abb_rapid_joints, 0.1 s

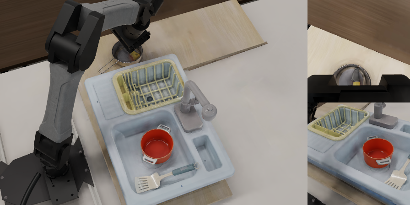R joints 38 122 89 -43 -27 -72, 323 304 35, -12 49 -86, 93 37 9, 32. Camera 100 -484 1041, 18 49 -85, 94 -35 0
MoveAbsJ [38.0,121.5,88.5,-43.1,-27.4,-71.7], vmax, fine, tool0;
g_MoveTo 32.0;

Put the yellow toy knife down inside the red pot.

MoveAbsJ [38.2,122.8,87.3,-42.0,-27.4,-71.4], vmax, fine, tool0;
g_MoveTo 32.2;
